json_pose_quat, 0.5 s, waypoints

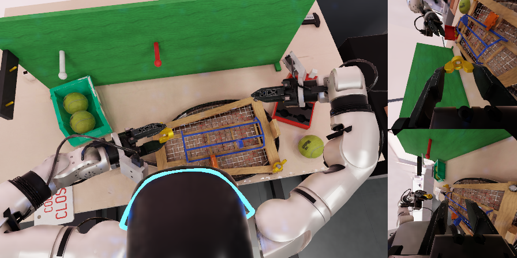R 299 -189 160, 22 86 -47, 19 -51 -84, 32. L 221 51 167, 30 -90 -30, -37 18 -91, 46. Camera 59 -4 692, 31 -4 -95, -11 -99 0
{"right": {"position": [0.299, -0.189, 0.160], "rotation": [0.496, -0.856, -0.030, -0.144], "gripper": 0.032}, "left": {"position": [0.221, 0.051, 0.167], "rotation": [0.005, -0.248, 0.768, -0.591], "gripper": 0.046}}

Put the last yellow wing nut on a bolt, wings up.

{"right": {"position": [0.332, -0.244, 0.125], "rotation": [0.347, -0.919, 0.049, -0.180], "gripper": 0.027}, "left": {"position": [0.210, 0.051, 0.158], "rotation": [0.004, -0.125, 0.848, -0.516], "gripper": 0.000}}
